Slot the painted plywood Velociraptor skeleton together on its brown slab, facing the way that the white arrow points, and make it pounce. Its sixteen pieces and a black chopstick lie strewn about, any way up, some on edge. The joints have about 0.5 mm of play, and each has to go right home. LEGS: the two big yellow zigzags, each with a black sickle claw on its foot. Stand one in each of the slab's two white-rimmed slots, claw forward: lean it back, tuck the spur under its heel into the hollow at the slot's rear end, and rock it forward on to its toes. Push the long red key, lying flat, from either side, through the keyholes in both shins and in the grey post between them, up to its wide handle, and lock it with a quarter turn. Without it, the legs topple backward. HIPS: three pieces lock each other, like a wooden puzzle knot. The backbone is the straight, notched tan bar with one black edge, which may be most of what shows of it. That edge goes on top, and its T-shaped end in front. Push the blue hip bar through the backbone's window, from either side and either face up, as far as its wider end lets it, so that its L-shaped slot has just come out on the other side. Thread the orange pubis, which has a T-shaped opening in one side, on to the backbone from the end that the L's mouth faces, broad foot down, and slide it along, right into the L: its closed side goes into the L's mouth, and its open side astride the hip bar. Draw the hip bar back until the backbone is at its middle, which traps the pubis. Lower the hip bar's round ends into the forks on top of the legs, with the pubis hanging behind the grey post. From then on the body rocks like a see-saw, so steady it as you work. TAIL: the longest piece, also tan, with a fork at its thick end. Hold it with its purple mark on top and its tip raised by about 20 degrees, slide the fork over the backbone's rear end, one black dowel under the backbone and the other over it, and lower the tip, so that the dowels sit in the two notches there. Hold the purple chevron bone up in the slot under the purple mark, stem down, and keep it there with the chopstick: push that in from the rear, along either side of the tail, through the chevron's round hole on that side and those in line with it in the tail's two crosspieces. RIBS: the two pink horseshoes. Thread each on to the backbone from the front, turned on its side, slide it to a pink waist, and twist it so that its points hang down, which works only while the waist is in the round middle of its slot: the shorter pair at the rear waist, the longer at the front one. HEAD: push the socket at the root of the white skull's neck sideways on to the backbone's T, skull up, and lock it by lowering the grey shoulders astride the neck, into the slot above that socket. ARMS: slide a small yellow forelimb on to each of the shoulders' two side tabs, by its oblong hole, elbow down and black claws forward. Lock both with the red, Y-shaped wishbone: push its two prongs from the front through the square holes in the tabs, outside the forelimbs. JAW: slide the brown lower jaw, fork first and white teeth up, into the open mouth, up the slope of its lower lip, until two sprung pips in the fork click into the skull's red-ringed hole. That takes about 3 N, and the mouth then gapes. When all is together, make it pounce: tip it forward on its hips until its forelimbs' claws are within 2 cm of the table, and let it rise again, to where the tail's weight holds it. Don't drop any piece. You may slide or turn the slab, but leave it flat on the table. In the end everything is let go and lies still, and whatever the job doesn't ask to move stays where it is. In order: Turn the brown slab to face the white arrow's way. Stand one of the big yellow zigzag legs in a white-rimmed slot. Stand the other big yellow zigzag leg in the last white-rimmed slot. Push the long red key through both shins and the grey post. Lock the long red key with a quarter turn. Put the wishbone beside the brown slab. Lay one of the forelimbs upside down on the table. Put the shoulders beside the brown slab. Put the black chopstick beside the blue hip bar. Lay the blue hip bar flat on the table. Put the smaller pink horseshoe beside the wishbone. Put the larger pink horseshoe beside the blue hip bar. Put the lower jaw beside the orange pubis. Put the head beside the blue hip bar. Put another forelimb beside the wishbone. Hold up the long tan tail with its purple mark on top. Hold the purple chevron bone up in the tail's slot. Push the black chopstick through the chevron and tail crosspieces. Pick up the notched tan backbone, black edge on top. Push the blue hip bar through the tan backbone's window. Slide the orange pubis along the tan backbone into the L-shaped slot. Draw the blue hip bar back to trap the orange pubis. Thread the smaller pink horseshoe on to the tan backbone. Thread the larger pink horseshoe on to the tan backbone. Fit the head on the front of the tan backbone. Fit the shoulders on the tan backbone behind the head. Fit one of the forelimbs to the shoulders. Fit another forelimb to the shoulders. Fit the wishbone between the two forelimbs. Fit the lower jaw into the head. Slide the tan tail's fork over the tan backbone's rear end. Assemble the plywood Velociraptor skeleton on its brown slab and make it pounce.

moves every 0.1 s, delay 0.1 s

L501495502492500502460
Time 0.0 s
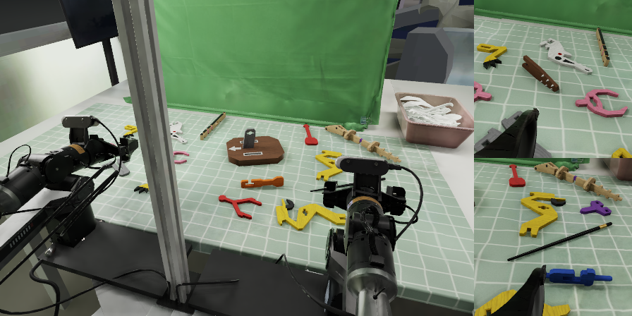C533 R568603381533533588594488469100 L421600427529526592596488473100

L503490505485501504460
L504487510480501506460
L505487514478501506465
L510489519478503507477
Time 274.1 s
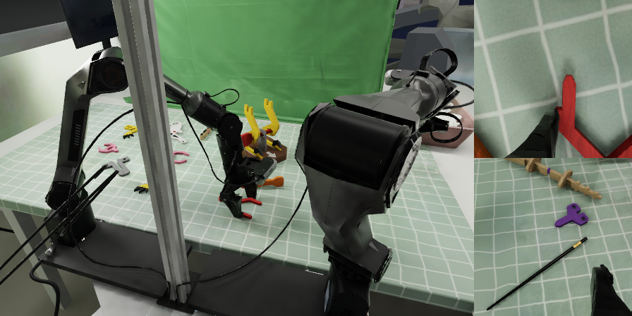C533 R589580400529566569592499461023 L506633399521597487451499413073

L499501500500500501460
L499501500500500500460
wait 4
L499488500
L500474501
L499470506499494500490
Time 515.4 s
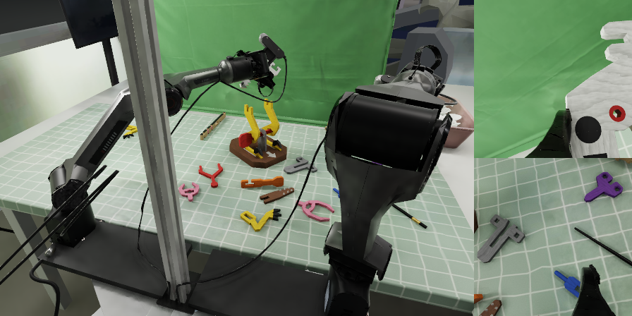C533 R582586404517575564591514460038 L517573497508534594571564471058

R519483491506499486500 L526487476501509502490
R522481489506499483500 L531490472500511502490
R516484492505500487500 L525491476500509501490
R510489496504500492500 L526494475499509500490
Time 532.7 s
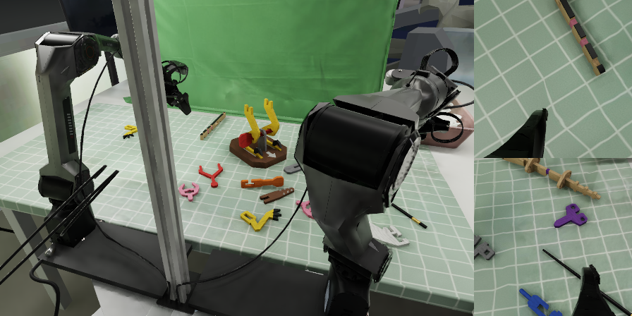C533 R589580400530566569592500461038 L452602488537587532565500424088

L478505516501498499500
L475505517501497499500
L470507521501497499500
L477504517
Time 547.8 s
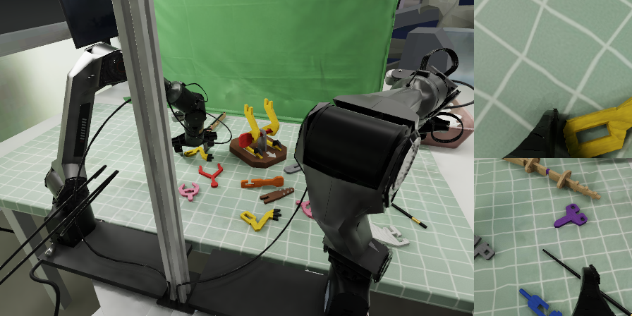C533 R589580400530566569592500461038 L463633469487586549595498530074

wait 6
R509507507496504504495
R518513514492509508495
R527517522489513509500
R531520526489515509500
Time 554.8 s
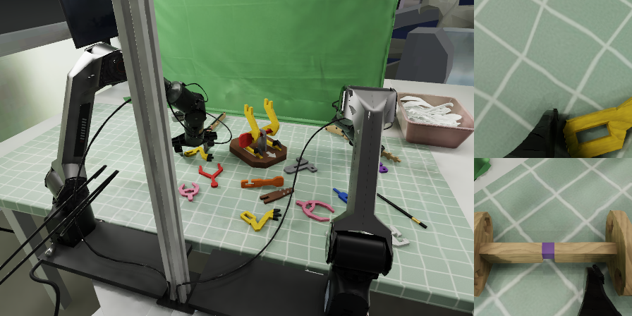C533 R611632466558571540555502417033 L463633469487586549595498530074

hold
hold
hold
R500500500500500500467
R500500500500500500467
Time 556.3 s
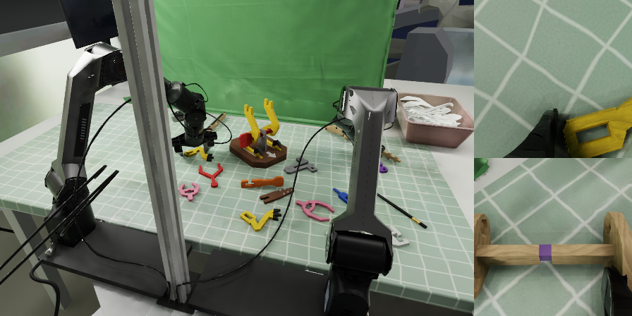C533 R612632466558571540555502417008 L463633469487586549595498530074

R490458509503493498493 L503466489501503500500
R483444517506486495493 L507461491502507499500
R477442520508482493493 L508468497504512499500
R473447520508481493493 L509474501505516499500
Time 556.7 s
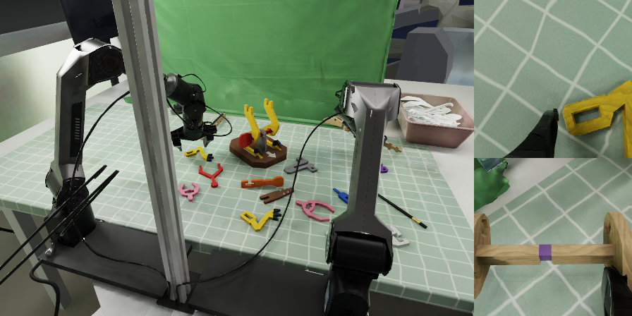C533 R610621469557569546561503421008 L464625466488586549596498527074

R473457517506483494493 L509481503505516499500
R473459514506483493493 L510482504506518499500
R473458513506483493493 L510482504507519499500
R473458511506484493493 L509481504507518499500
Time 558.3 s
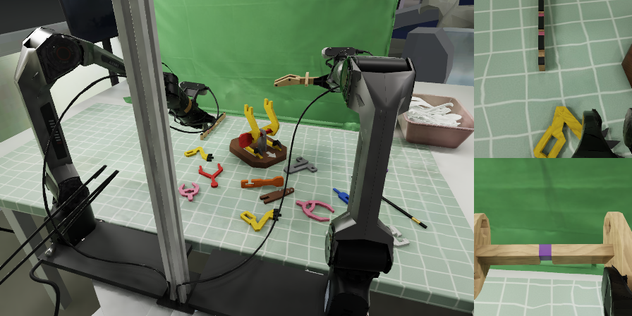C533 R579579480526541587597490476008 L473607465529572563591501458023

R466476493505484490493 L509481492510518501500
R463475490505482489493 L510480489510519500500
R457474486506480487493 L511478485512522500500
R455473484507479485493 L512476483514524501500
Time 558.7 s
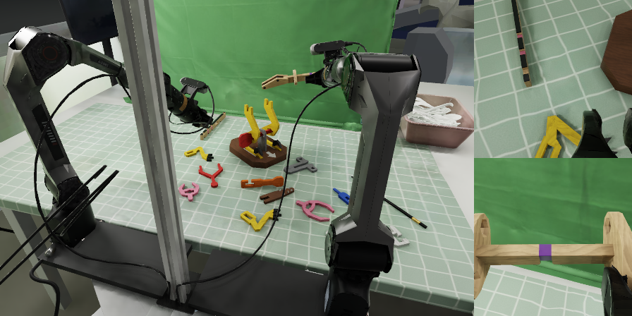C533 R569573479514536592598480493008 L475603463540567563581507442024

R453475482508479484493 L511476481515524501500
R454477480508479486493 L511476480515524501500
R455478478509480486493 L510476479516523501500
R454479477509480487493 L509476479516523501500
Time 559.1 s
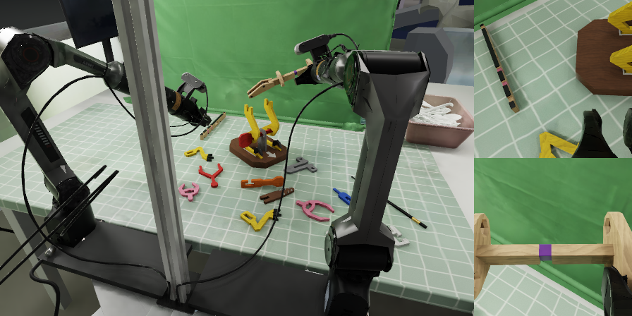C533 R556567474498530595592464513008 L478597457554560560564517425024

R467483483507485490493 L507481485512516500500
R467485481507485491493 L506482484512515500500
R464485478507484491493 L506481481514516500500
R471488481506487492493 L505483484511513499500
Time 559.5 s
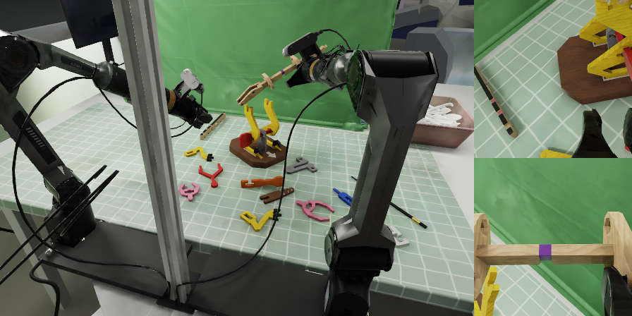C533 R545564469485525596584453526008 L479593452564553556548529417024

R468487478507485491493 L505482483513514499500
R465488474507484490493 L505480481514514498500
R470489478506486492493 L504483483512512498500
R468489475507485491493 L504482481512513498500
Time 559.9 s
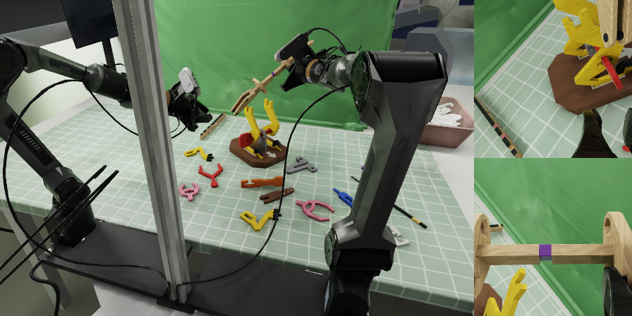C533 R536561463473522594574442535008 L480589447571547552535541416023

R466490471508484491493 L504482478513514498500
R471492475507487493493 L504484481511512498500
R469492472508486492493 L504484478514514499500
R468492469508484492493 L503484475514515498500
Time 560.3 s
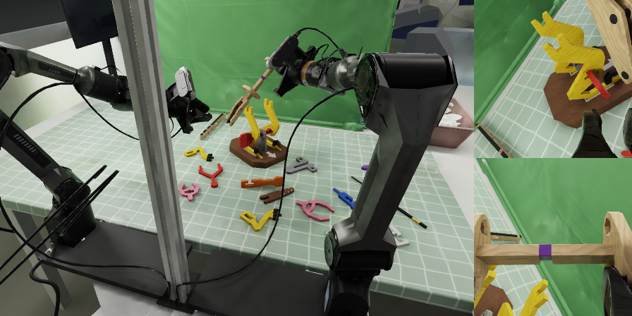C533 R528560456462520590562433541008 L481586441578541548524550417023

R472493472507486493493 L502486478513513498500
R471493469508485493493 L502486476514514499500
R470494466508484492493 L502486473515515499500
R474495470507486493493 L502487476513513499500
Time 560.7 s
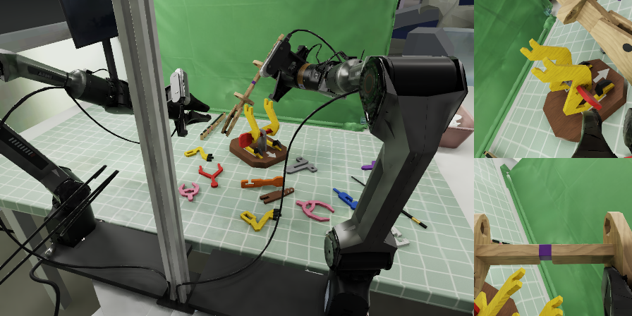C533 R519559448450518585550425545008 L481583435584536541513561422023

R473495467508485493493 L501487474513514498500
R472497463509485493493 L500488472514514498500
R475497466508486494493 L500489474513513498500
R474497464508485494493 L500490472514513498500
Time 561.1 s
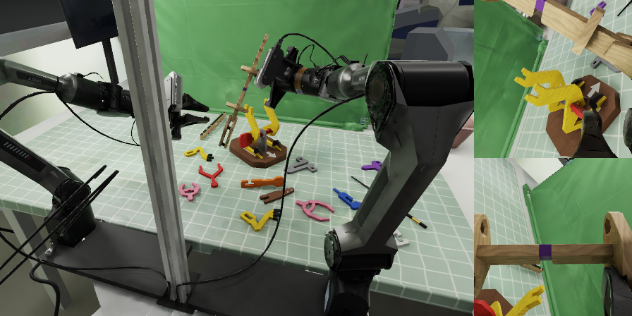C533 R512558439439516578536418545008 L481581427589530534503571429023

R474498462508484494493 L499490469514514498500
R477499465508486495493 L499491472513513498500
R478499464508486495493 L499492472513513498500
R481500466508487496493 L498492474512512498500
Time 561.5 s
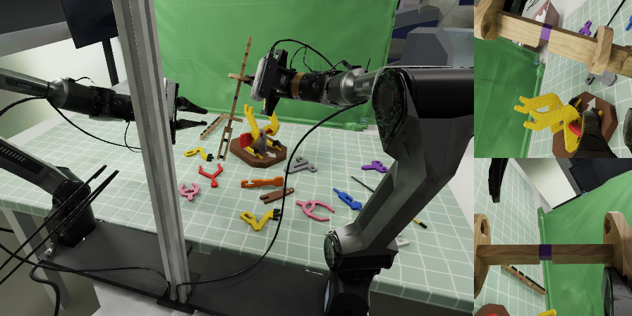C533 R504559429429515569522412543008 L481579419593526525494580440023

R483500468507488496493 L497493475511511498500
R485499472506490497493 L498493478509509498500
R489498481504493499493 L498495480509509498500
R493498488502496500493 L498495481508508498500
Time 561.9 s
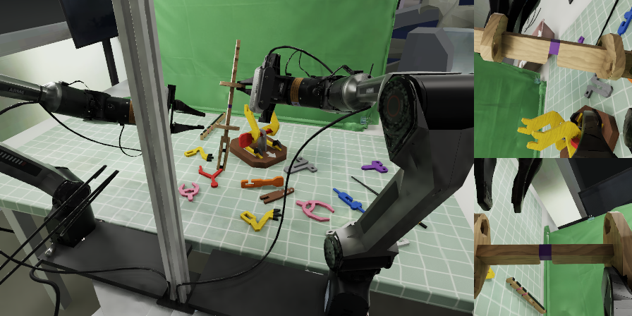C533 R500559421423515562513409539008 L480578413596523518489585449023

R496498492 L498495482507508498500
R497498493 L498495484506506498500
R497498494 L498495485506506498500
R497498494 L498496486506506498500
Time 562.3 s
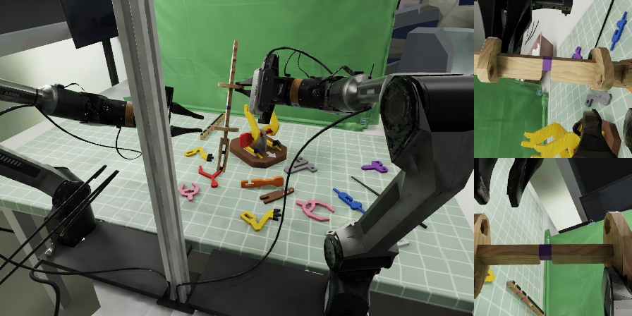C533 R499559419422515560512408538008 L479578409597522514487589456023

R497498495 L498496486506506498500
R498498497 L499496487505505498500
R499498499 L499496491503504498500
L499496493502503498500
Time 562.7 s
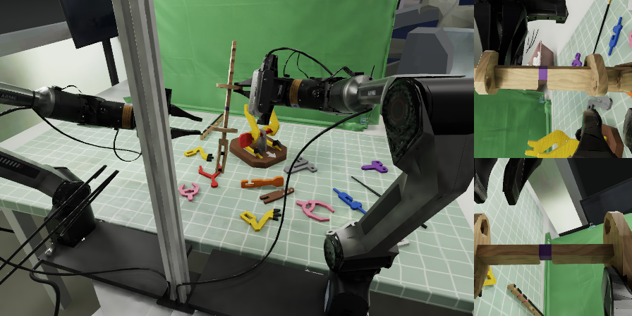C533 R498559418421514559512408538008 L479578406597521511485591460023

L500496494501502498500
L500496495
L500496496
L499496496
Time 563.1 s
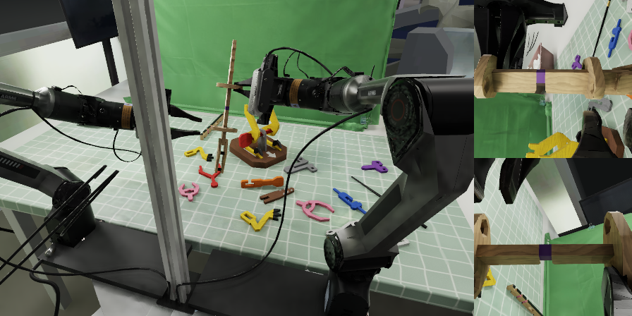C533 R498559418421514560512408538008 L479578406597520510485591461023

L500497497
L500498497
L500498498
hold
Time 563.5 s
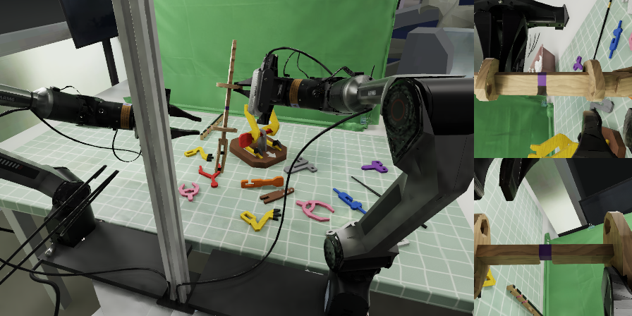C533 R498559418421514560512408538008 L479577405598519510485591462023

hold
hold
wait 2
L505501501
L511502501499501499500
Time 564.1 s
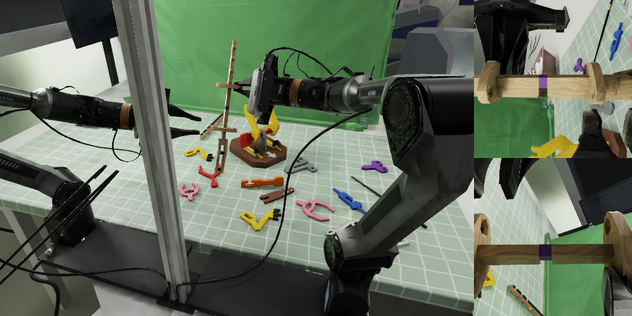C533 R498559418421514560512408538008 L479577404598519509486591462023

L514503502
L516505505
L516505506500499500500
L515504506
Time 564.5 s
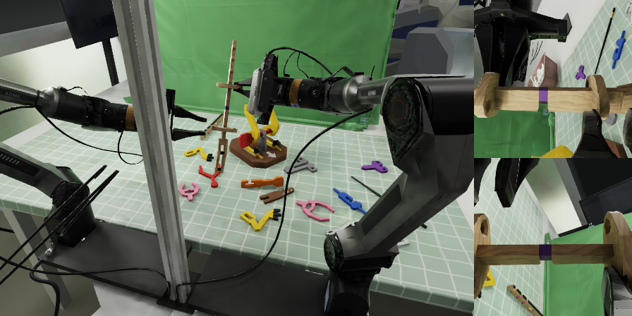C533 R498559418421514560512408538008 L483577403598517507487591461023

L510502505
L509502505
L510502505
L510502505
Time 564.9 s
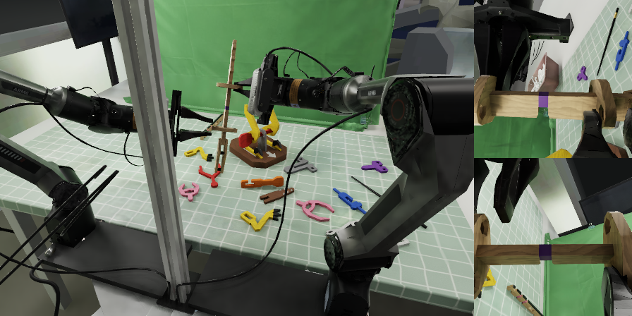C533 R498559418421514560512408538008 L486578404599516507488591461023

L510503504
L510503504
L510503504
L507502504
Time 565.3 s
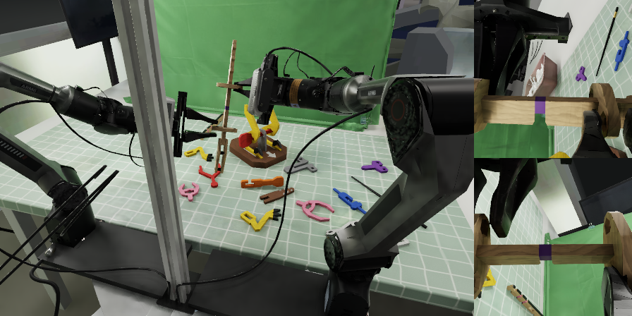C533 R498559418421514560512408538008 L488579404598516507488591460023

L505502504
L503502503
L503502503
L503502502
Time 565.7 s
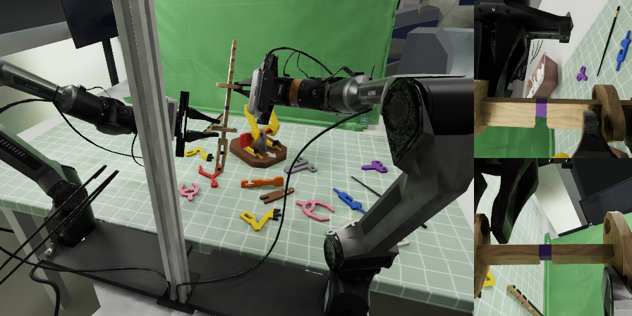C533 R498559418421514560512408538008 L489579405598516507488591460023

L503502502
L502502502
L501501502
hold
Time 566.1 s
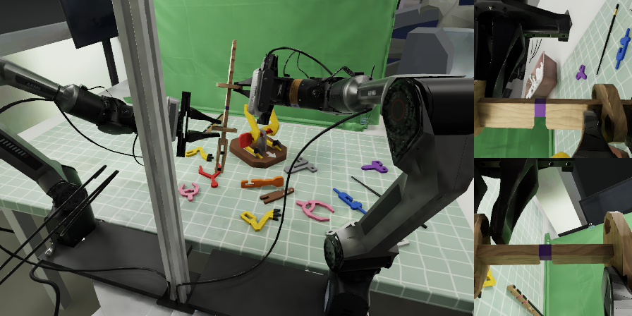C533 R498559418421514560512408538008 L490579405598517508487591461023

hold
hold
hold
L500501500500500500476
L500501500500500500476
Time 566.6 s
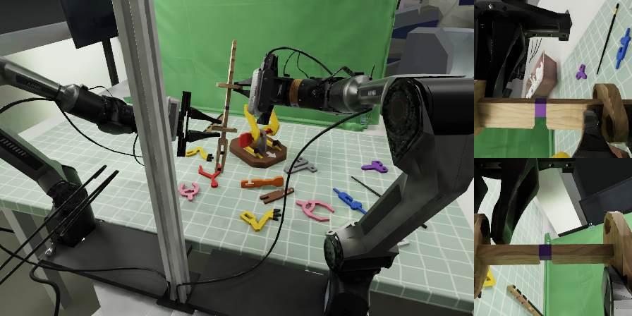C533 R498559418421514560512408538008 L490579405598517508487591461017

L500500500501500500490
L500500500500500500492
L500500500500500500492
L500500500500500500492
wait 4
R500500500500500500514
R500500500500500500513
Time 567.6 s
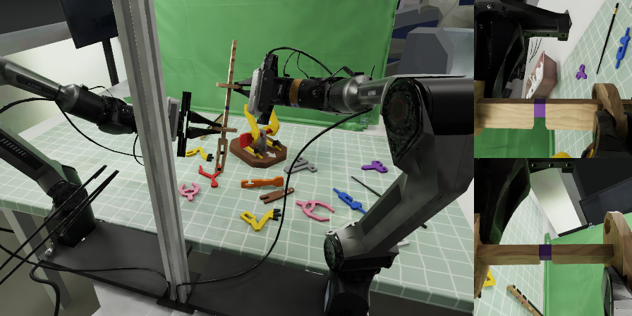C533 R498559418421514560512408538009 L490579405598518508487591461008

R500500500500500500510
hold
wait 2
R507500496
R512499492
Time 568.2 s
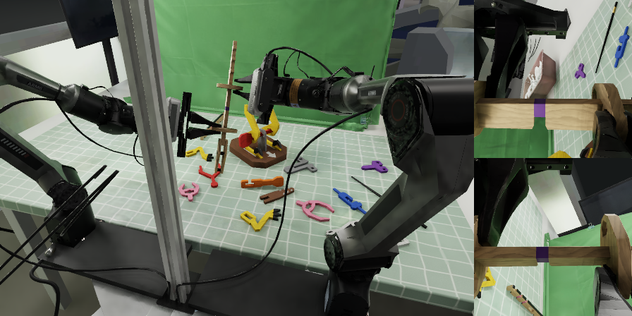C533 R498558418421514560513408538020 L490580405598518508486591461008

R514500489
R510503492
R509504493
R509504494
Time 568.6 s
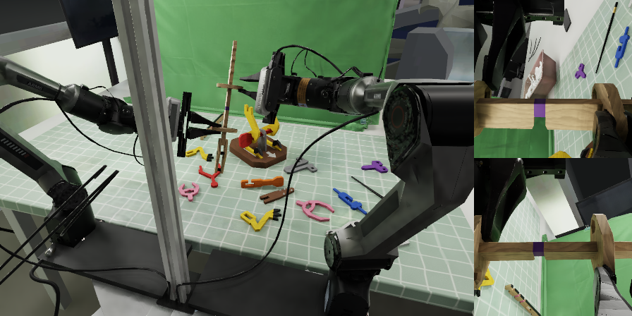C533 R502556415420512559513408537020 L490580405598518508486591461008

R510504494
R509505494
R509505494
R509505494
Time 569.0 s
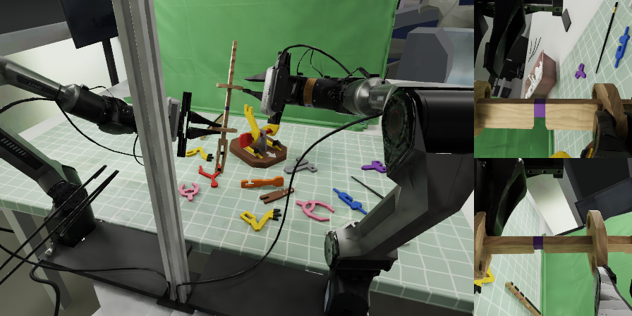C533 R504556413420512559513408537020 L490580405598518508486591461008

R507505495
R504506497
R503506499
R502506500
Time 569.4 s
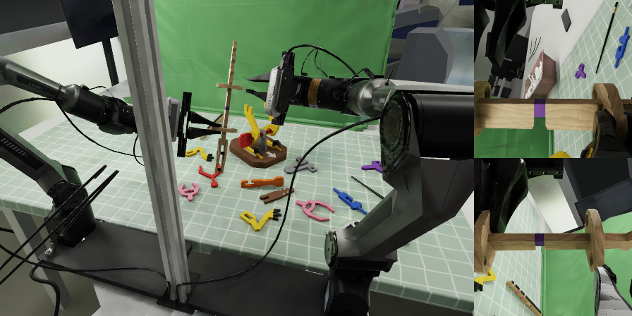C533 R506556412420512559513408537020 L490580405598518508486591461008

R502506500
R502506500
R502505500
R501503500
hold
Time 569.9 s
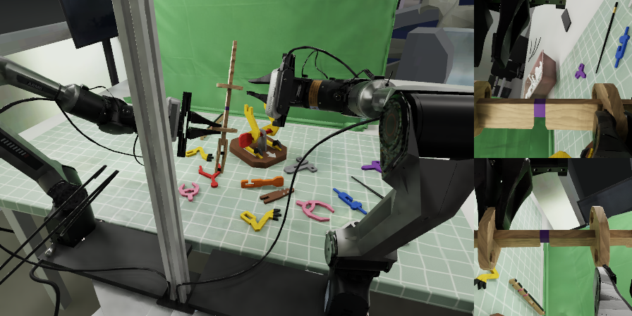C533 R506557412421513559513408538020 L490580405598518508486591461008

hold
hold
hold
R511499499501502499540 L497501504508500502492
R521497498502503499540 L494502508515500503492
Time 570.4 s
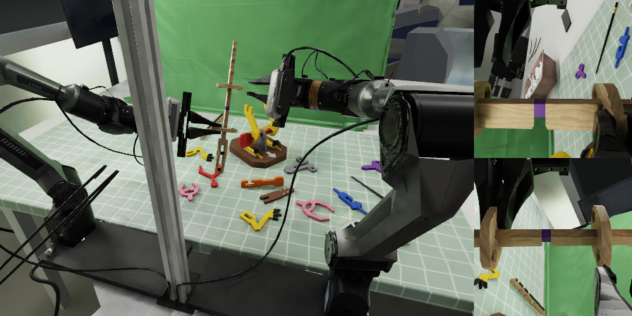C533 R507557412421514560513408538027 L490580405598518508486591462008

R525497511503507497540 L493503509519500505492
R523497524505510496529 L492504509520501505492
R522497533506512494517 L493505508518501505492
R526498541507514493506 L493506509518500506492
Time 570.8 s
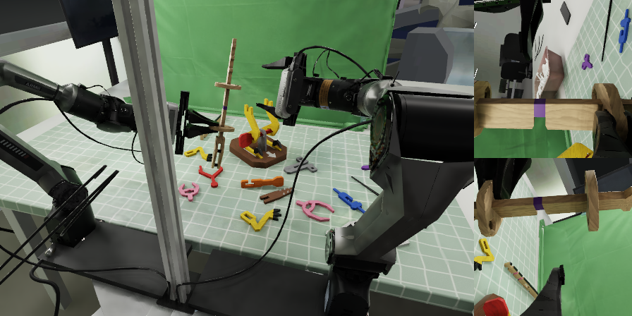C533 R513556414425514565512407534079 L488580408597520511483596479008

R529499544506516493500 L493505508517501506492
R529499542505516494500 L493505509517500506492
R530500541505516493500 L492507510517500507492
R531501541504516492500 L492506510518500507492
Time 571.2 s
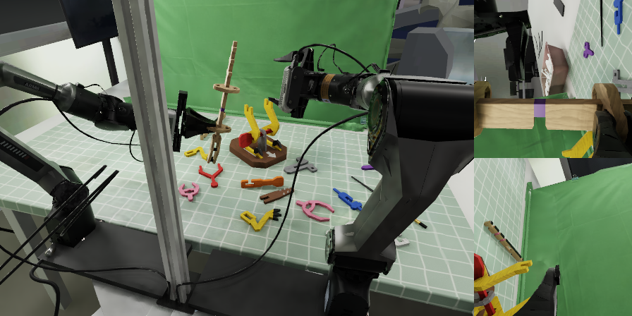C533 R522557427438515577510404527082 L486581410597522513478598496008

R530502539504515492500 L492506511517500507492
R532504537503515491500 L491507511517500507492
R532506536502515491500 L491507512517500507492
R531506534501515491500 L491506511516500507492
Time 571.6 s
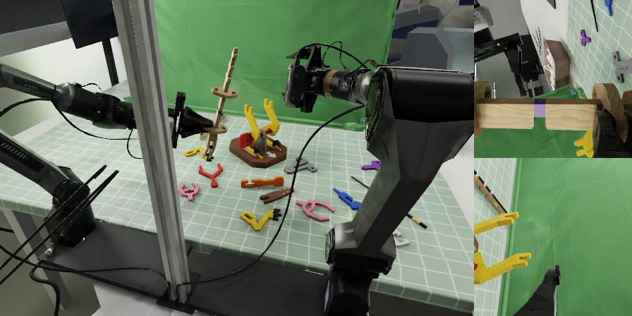C533 R531558438452517586505403522082 L484582413595525516473595513008

R533508533500515490500 L492505510517500507492
R534510533500515490500 L492505510517501508492
R531510529500513490500 L492505510516500508492
R532512528498514490500 L491506512517500508492
